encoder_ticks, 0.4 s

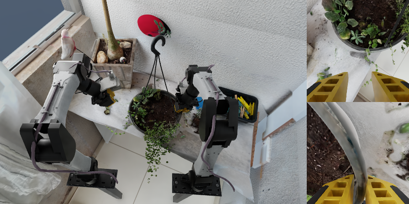R joints 6 106 84 -74 -15 -3, 314 -151 106, -12 26 -96, 13 -95 -27, 11. L joints 4 86 82 -78 35 74, 288 154 219, 16 -56 -81, -95 -30 2, 31. Camera -134 -42 861, 54 3 -84, 6 -100 1
2116,3258,3007,1208,1874,2012,11,2094,3027,2985,1160,2450,2889,31

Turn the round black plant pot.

2125,3329,3105,1190,1864,1886,5,2069,3067,2954,1190,2480,2959,30
